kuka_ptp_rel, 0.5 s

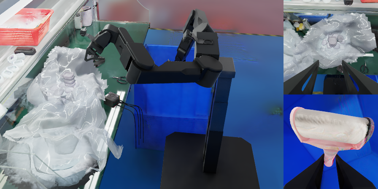R joints -49 84 119 -88 -122 -12 9, 151 -556 -174, 10 -4 -99, -49 -87 -2, 29. L joints 109 -35 -89 93 88 59 -71, 571 191 360, 64 1 -77, 2 -100 1, 61. Camera 103 1563 1107, 12 -82 -56, -99 -15 0

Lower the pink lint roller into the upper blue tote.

R: PTP_REL {A1 11.06, A2 -7.62, A3 -2.35, A4 13.20, A5 -6.44, A6 9.03, A7 -4.96}
R: GRIP(19.1)
L: GRIP(61.9)
